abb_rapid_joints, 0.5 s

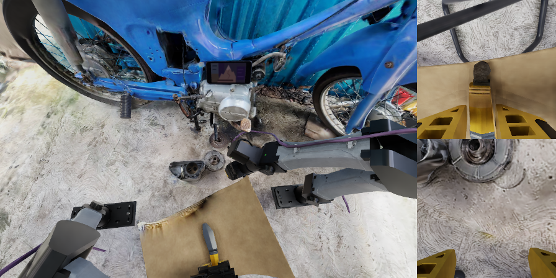R joints 61 89 32 -19 1 42, 127 -134 139, 13 21 -97, 34 -93 -16, 54. L joints -119 118 106 -78 -13 55, -158 -2 283, 20 -11 -97, -9 99 -13, 19. Camera -31 29 810, 41 -9 -91, -10 -99 5
T_ROB_R: MoveAbsJ [60.9,89.0,32.3,-19.0,0.7,41.8], vmax, fine, tool0;
T_ROB_R: g_MoveTo 54.5;
T_ROB_L: MoveAbsJ [-118.7,117.9,105.7,-78.2,-13.0,55.0], vmax, fine, tool0;
T_ROB_L: g_MoveTo 19.0;

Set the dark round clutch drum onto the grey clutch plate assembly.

T_ROB_R: MoveAbsJ [45.0,88.0,12.9,13.1,-10.2,3.6], vmax, fine, tool0;
T_ROB_R: g_MoveTo 93.0;
T_ROB_L: MoveAbsJ [-118.4,118.4,105.7,-77.6,-12.3,54.0], vmax, fine, tool0;
T_ROB_L: g_MoveTo 0.0;
